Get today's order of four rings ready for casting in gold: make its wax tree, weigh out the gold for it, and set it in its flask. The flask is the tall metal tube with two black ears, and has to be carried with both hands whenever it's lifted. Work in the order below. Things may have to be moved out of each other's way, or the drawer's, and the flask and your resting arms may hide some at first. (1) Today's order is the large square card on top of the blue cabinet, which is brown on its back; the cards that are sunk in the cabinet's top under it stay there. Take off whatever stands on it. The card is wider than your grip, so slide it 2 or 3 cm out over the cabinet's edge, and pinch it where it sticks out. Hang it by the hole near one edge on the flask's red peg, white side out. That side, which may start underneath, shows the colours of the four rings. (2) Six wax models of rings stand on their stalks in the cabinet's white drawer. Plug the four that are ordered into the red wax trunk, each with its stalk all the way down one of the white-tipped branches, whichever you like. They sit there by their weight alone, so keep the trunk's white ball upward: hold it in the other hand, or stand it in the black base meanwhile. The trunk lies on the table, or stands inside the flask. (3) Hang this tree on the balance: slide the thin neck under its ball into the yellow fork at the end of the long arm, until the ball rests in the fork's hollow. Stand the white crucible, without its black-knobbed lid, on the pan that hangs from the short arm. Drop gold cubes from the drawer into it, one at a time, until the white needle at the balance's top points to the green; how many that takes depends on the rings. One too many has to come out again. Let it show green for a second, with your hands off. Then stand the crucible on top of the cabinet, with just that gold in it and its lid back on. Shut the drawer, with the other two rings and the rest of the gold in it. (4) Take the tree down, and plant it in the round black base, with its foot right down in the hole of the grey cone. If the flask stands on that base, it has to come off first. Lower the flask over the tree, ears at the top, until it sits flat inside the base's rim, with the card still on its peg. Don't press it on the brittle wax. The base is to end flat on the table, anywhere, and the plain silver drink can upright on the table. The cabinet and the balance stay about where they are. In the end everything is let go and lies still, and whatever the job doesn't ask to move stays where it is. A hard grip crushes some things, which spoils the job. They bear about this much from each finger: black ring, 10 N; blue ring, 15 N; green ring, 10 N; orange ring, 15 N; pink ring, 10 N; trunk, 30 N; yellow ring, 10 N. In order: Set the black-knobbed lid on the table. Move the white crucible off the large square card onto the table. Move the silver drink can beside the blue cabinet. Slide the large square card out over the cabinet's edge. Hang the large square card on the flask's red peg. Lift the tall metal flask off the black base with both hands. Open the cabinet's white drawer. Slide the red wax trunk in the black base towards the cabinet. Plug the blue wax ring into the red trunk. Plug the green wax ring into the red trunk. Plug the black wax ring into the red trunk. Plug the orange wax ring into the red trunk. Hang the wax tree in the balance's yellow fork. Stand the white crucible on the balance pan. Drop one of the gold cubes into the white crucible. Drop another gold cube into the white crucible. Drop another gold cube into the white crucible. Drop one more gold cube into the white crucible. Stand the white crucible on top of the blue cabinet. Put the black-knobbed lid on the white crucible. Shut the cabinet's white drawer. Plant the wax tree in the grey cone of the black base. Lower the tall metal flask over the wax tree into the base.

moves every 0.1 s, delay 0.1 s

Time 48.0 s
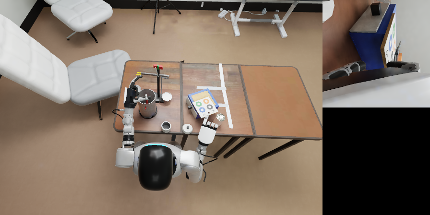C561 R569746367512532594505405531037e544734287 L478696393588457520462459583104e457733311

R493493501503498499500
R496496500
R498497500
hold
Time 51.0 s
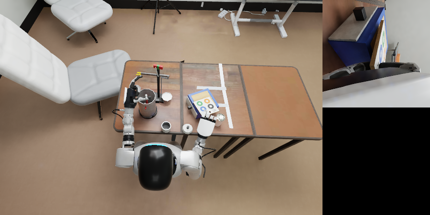C561 R568738376512531594505405531008e544734291 L478696393588457520462459583104e457733311

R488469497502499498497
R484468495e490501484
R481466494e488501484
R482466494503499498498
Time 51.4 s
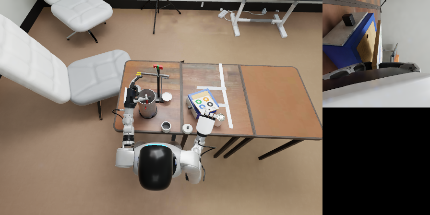C561 R564730376511532594505405531007e543734285 L478696393588457520462459583104e457733311

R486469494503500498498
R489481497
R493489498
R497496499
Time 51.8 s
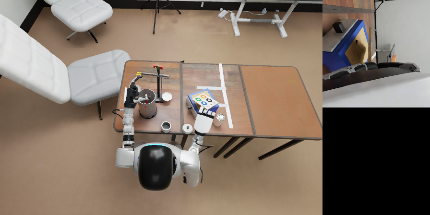C561 R560722374511530595504404529001e540734282 L478696393588457520462459583104e457733311

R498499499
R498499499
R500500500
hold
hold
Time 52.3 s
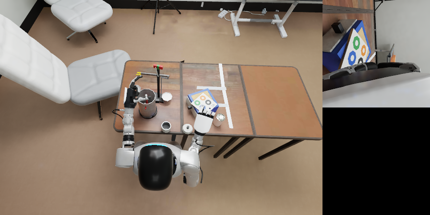C561 R560721375511529595504404529001e540734282 L478696393588457520462459583104e457733311

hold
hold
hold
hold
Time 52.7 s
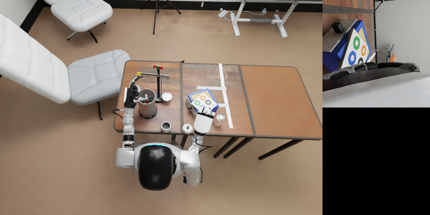C561 R560721375511529595503404529001e540734282 L478696393588457520462459583104e457733311

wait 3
R500510495500500502514
R500520490500500503512
R501529487500500504530
R502534486499500505527
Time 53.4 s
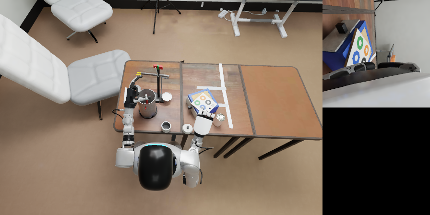C561 R559725373511528595504404528011e539734282 L478696393588457520462459583104e457733311

R505534488499501504516
R506531490499502502505
R505521494
R506518497499502500500
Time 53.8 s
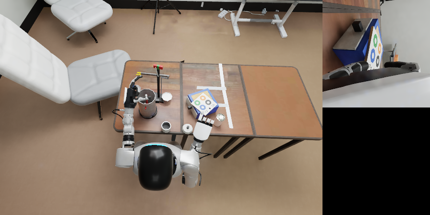C561 R561735369511529595507404528028e538734282 L478696393588457520462459583104e457733311

R507514499
R508515500500502499500
R507512499
R506511500
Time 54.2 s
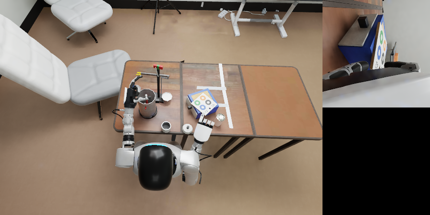C561 R563739369513528595507404528028e539735285 L478696393588457520462459583104e457733311

R506509500499501499500
R506509501
R507509501499502499500
R507509501
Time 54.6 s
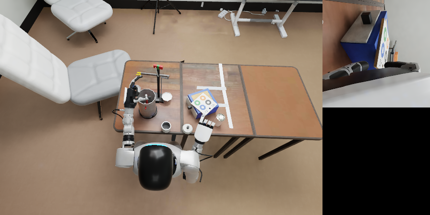C561 R564742369514528595505404528028e540735287 L478696393588457520462459583104e457733311

R505507500
R503505499
R501503499
R501502499
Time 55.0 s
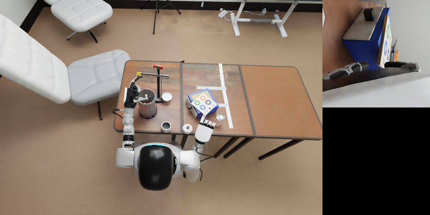C561 R566743369515529595505404528028e540735288 L478696393588457520462459583104e457733311

hold
hold
hold
R500500506499500499500
R501499512
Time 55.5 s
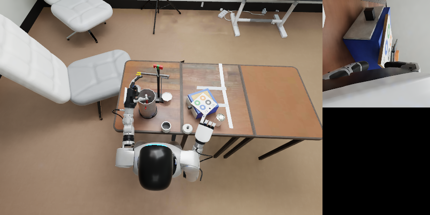C561 R566743369515529595506404528028e541735289 L478696393588457520462459583104e457733311

R502500517
R502501516
R502502511
R502502509
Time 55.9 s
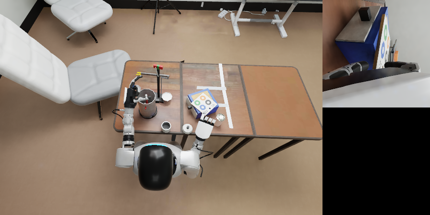C561 R567742375515528595505404528028e541735293 L478696393588457520462459583104e457733311

R502501509
R502500509
R501500508499501499500
R501501507
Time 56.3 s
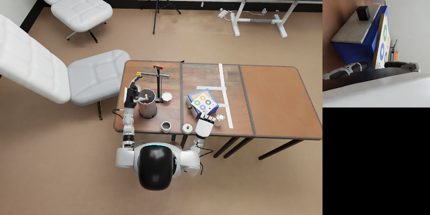C561 R567743377515529594505404528028e542735296 L478696393588457520462459583104e457733311

R501502506
R501503506499500499488
R501502505500500499488
R500501504500499500495
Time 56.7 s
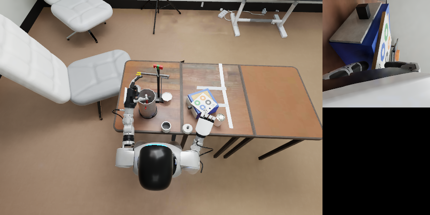C561 R568743379517530594505405529026e542735298 L478696393588457520462459583104e457733311

hold
R499499501501499500480
R500498501501500500480
hold
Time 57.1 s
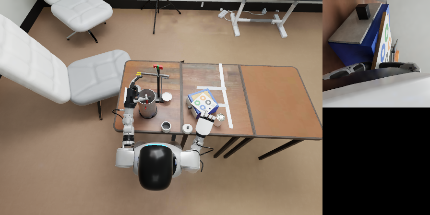C561 R568743380516529594504404529009e542734299 L478696393588457520462459583104e457733311

hold
hold
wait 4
R500493500
R499486500
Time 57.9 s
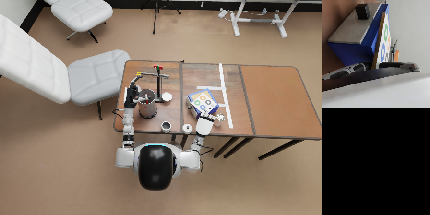C561 R568743380516529594505404529009e542734299 L478696393588457520462459583104e457733311

R498480499
R495475500500498498496
R495475501498497498497
R495476500497497498497
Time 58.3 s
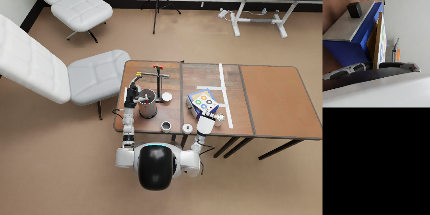C561 R569738379516532593506405531008e543735294 L478696393588457520462459583104e457733311

R494475500496497497497
R494477500495497496497
R494476500493496494497
R494477500491495492497
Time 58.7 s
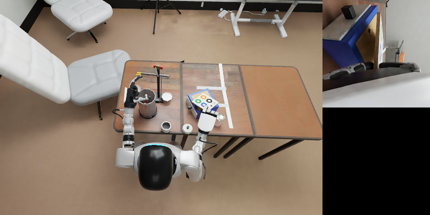C561 R568732379514539591504408539008e545734288 L478696393588457520462459583104e457733311

R494477499490493490497
R494478499491492490497
R495480498491492490497
R498481498492493490497
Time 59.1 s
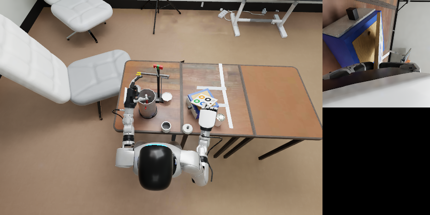C561 R566727379511551586491415551008e552730283 L478696393588457520462459583104e457733311

R499481498492493490497
R500482498492492490497
R501482497493492490497
R501484497493492491497
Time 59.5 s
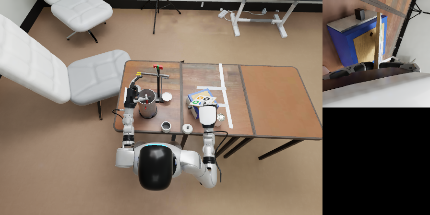C561 R564723379509560579475424560008e560724280 L478696393588457520462459583104e457733311

R502484498494492491497
R502484498494491491497
R503484498494491491497
R504484498494491492497
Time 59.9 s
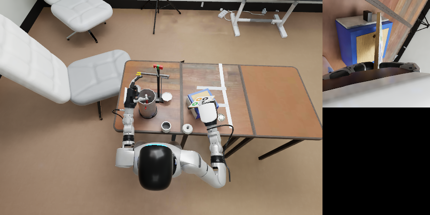C561 R563720378506568573459435564007e567716280 L478696393588457520462459583104e457733311

R505484499494491492497
R506486499494491493497
R506486499496490493498
R505486500498490493498
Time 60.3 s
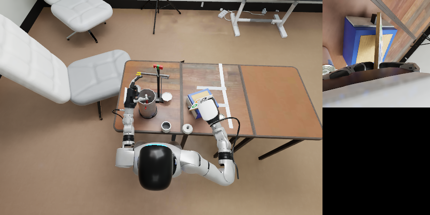C561 R562718378504575566444447564007e573707282 L478696393588457520462459583104e457733311

R504488500500489493498
R503489500501488493498
R504492500502488493498
R504492500503488493498
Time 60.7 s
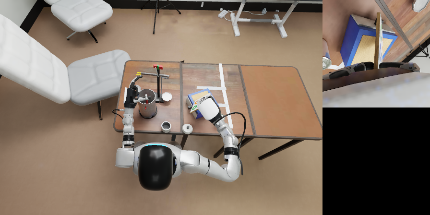C561 R561717377501577564430455555007e576700286 L478696393588457520462459583104e457733311

R505492500504488493498
R505494500503488493498
R505491501504489494498
R505491501504491495498
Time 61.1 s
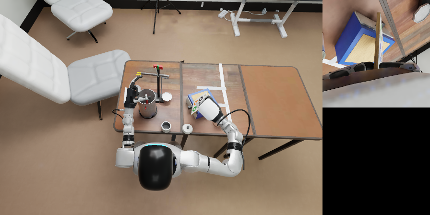C561 R560716377497576565418461541007e577696290 L478696393588457520462459583104e457733311

R504491499502495497498
R502487498502496498498
R499478497502498499498
R496472496
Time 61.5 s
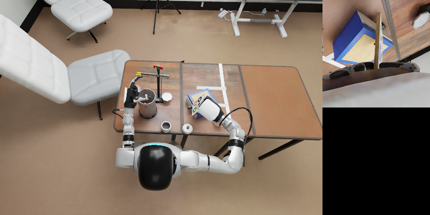C561 R560716376495576564412466534007e577694292 L478696393588457520462459583104e457733311

R498474498503501502498
R499476502505501503498
R503479505506502502498
R504482504505502502498
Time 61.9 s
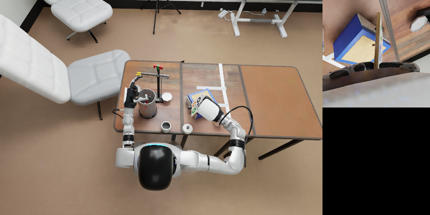C561 R558714374495578563412467534007e578692291 L478696393588457520462459583104e457733311

R504482504505502502498
R505483504505501502498
R504487503504501501498
R503492502
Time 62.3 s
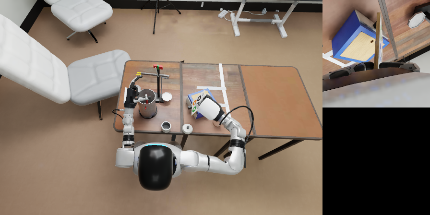C561 R558711375495576565412465533007e578691291 L478696393588457520462459583104e457733311

R501495501
R500497501
hold
hold
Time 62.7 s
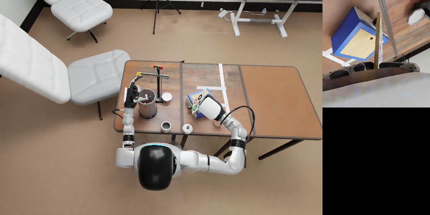C561 R559709375495575566413465533007e578691291 L478696393588457520462459583104e457733311

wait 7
Le496500500
Le489498499
Le487498499
Le491499499
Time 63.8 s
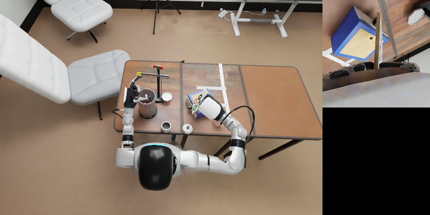C561 R559709375495575566413465533007e578691291 L478696393589458520462459583104e455733311

hold
hold
L498500500
hold
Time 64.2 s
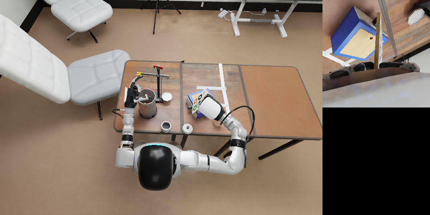C561 R559709375495575566413465533007e578691291 L478696393588457520462459583104e454733311

hold
hold
hold
R487497497503497503498 L498491498
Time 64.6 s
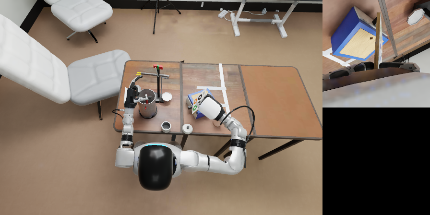C561 R559709375495575566413465533007e578691291 L478696393588457520462459583104e453733311

R473493494506494506498 L497482496
R462488490508490507498 L498483497500501502489
R460487489508489505498 L498489498500501503489
R461488488508488504498 L498494499499501503500
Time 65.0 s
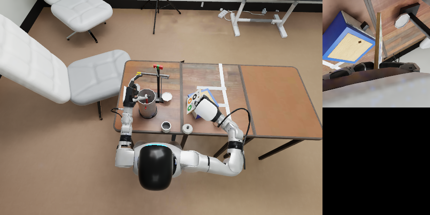C561 R550707374485570570413458524007e577694290 L478691391589459519463458583098e451732311

R461489487508486501498 L499496498500503506500
R462489485508485498498 L500498497500505508500
R471494487505488496498 L498500499500504507500
R472496486504487494498 L499500498500504507486
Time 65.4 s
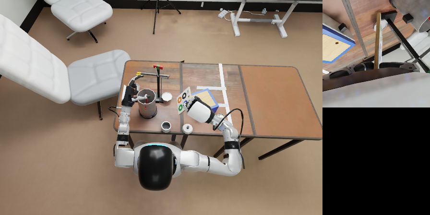C561 R537702370473562574411455505007e577696291 L478691390593466515470455584095e448731311

R470495485506484492498 L498500498500504508486
R468496483507482489498 L498500498500505509494
R471499482506482488498 L497500498500506509500
R475500483505483486498 L497501497499506509485
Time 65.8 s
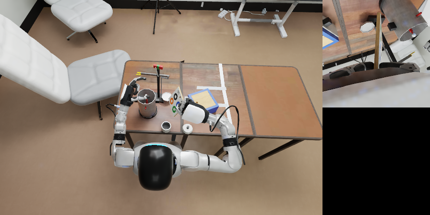C561 R527697366465558574408465484007e577694294 L480692389597476508482453586081e444729312

R477501483505484486498 L496501497499505508485
R480502484505485486498 L496500497499506508500
R481503485506486486498 L496499497499506509500
R484505486506486485498 L495500497498506509491
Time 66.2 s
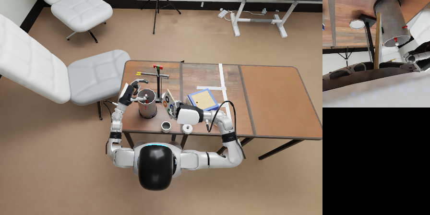C561 R518694360459556572409483462007e577689299 L481694386599488499495452588065e440727313

R485505486506487485498 L495500497498507509491
R487505487506487485498 L495499496498508509488
R488506488506488485498 L494499497498508509492
R490505490505489486498 L495500495497508510486
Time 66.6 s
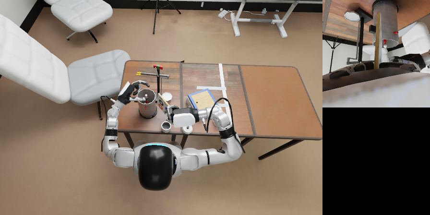C561 R512691355456555571417505445007e576686305 L481695384599501488512455588049e436723315

R492506492504491487498 L496500494497510511489
R495507495503494490498 L496501493496511513500
R497507497502496492498 L497501492495512513500
R499507500500498495498 L499502491494512513500
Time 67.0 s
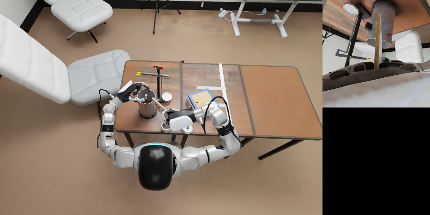C561 R508690351455555570426520436007e575683310 L482697381595517473532461587034e432717319

R500506503 L499501491493512512500
R501506504 L500499490494512510500
R502505505 L501499489494511509500
R502504505 L501498490495508507500
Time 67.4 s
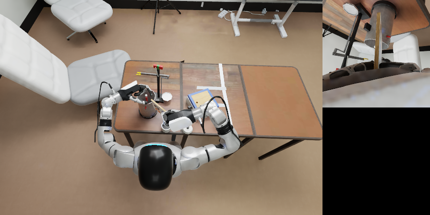C561 R508691350455556569428523434007e575683311 L484700376584531456552475581034e431711324

R502504505e501496497 L502496492496506505500
R501504504e501496496 L500493496498503501500
R500502502 L500492498
L500492499501500498500
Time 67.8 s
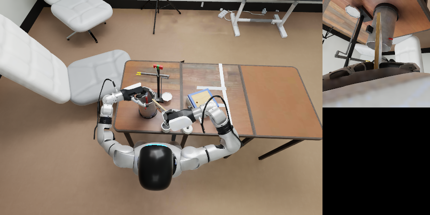C561 R508692351456557569427523435007e575682310 L485702373577535447561484578034e431708325

L502492498
L502494499
L502494499501499498500
L500493501
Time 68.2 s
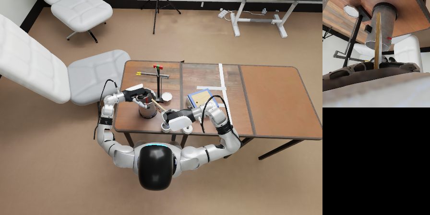C561 R508692351456557569427522435007e575682310 L487702371576536445563484576034e431709325

L498492503500498497500
L496491504500497497500
L496491504501497497500
L495491504501498497500
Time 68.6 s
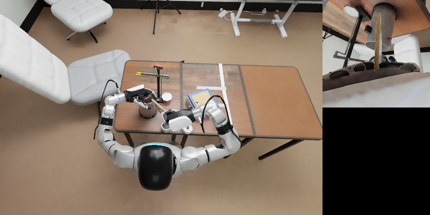C561 R508692351456557569427522435007e575682310 L488702370575536445563484576034e431709325

L495491505501498497500
L495492504501498497500
L498493502
L499495501
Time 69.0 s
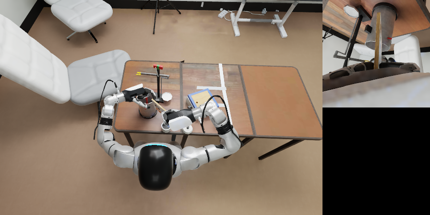C561 R508692351456557569427522435007e575682310 L487701371577534446561483577034e430709325

L500498500
hold
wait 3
L506501497499500500500
L510502495497500499500
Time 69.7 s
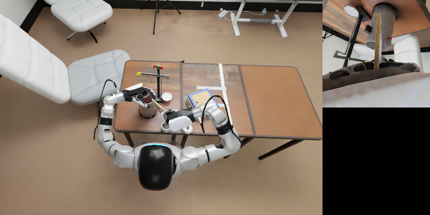C561 R508692351456557569427522435007e575682310 L487700371577534447561482577034e430709325

L509503496497500499500
L508505496496500499500
L508506496496500499500
L508506496496500499500
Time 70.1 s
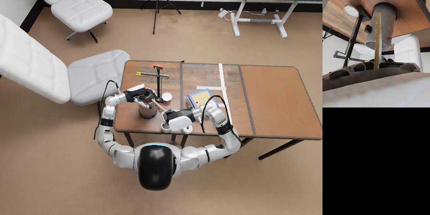C561 R508692351456557569427522435007e575682310 L490700369578533446561482577034e431710324

L508505497496500500500
L506505497497500500500
L505506497
L504506498498499500488
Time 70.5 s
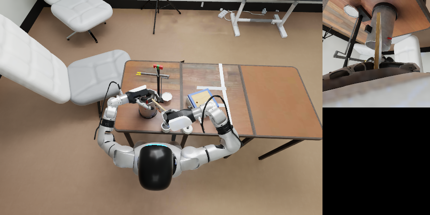C561 R508692351456557569427522435007e575682310 L493700368577531445561483577034e431711324

L504506498498500500488
L502506499
L501506500
L500505500498499501481
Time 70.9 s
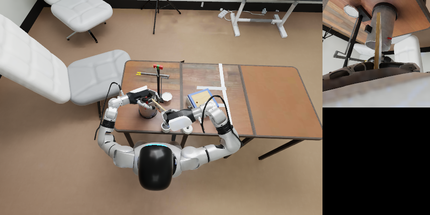C561 R508692351456557569427522435007e575682310 L494701367578530445562483577022e431711323

L500505500498499501481
L500505500
L500505500
L500505501
